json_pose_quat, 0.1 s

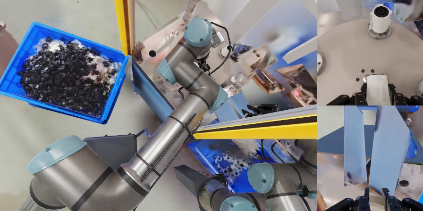R 356 -510 809, 56 8 -83, -43 88 -21, 25. L 618 -389 768, 9 -41 -91, -98 -22 0, 38. Camera 349 -40 1422, 17 -17 -97, -24 -96 13
{"right": {"position": [0.356, -0.510, 0.809], "rotation": [0.293, -0.243, 0.924, -0.034], "gripper": 0.025}, "left": {"position": [0.618, -0.389, 0.768], "rotation": [0.135, 0.761, -0.612, 0.168], "gripper": 0.038}}

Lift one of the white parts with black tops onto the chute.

{"right": {"position": [0.356, -0.509, 0.809], "rotation": [0.293, -0.244, 0.924, -0.034]}, "left": {"position": [0.618, -0.388, 0.770], "gripper": 0.000}}
